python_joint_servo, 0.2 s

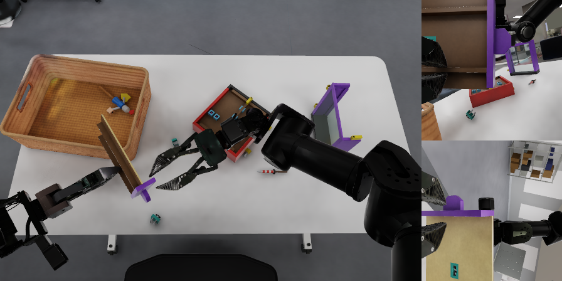R joints -64 -25 97 -67 -54 -40 64, 326 106 204, -51 84 -15, 81 54 24, 26. L joints 16 91 -34 -119 -52 1 38, 354 210 183, 59 -78 -19, 9 29 -95, 7. Camera 146 -6 872, 39 -1 -92, 2 -100 2
right.servo_j([-1.114, -0.440, 1.698, -1.169, -0.937, -0.692, 1.123])
right.gripper.move(0.026)
left.servo_j([0.275, 1.591, -0.593, -2.070, -0.914, 0.024, 0.657])
left.gripper.move(0.007)

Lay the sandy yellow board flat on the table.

right.servo_j([-1.117, -0.433, 1.705, -1.180, -0.923, -0.683, 1.105])
right.gripper.move(0.025)
left.gripper.move(0.000)
